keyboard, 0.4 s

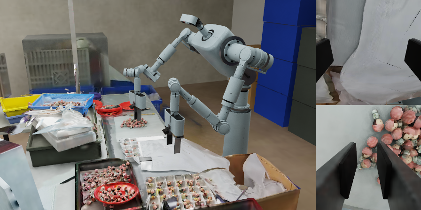R -133 786 1899, -1 100 0, -57 0 82, 24. L 76 723 1381, -1 100 1, -35 -1 94, 88. Camera 857, 0 34 94, 100 0 0

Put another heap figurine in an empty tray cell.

R> a30 w17 e10 x1 L> x1
